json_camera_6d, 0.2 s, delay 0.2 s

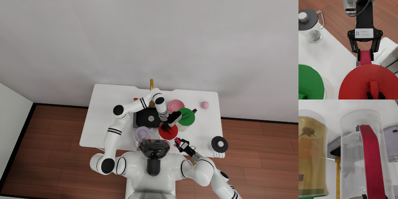R 197 285 1075, -63 -49 61, -74 61 -28, 26. L 129 201 1064, 26 66 71, -75 60 -28, 14. Camera 1345, 0 -42 -91
{"right": {"position": [0.197, 0.285, 1.075], "rotation": [0.238, 0.625, 0.744, -0.743, 0.610, -0.275], "gripper": 0.026}, "left": {"position": [0.129, 0.201, 1.064], "rotation": [0.609, 0.459, -0.647, -0.750, 0.600, -0.280], "gripper": 0.014}}

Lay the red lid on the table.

{"right": {"position": [0.197, 0.285, 1.075], "rotation": [0.239, 0.625, 0.743, -0.744, 0.610, -0.274], "gripper": 0.000}, "left": {"position": [0.094, 0.163, 1.043], "rotation": [0.671, 0.403, -0.622, -0.688, 0.652, -0.319], "gripper": 0.000}}
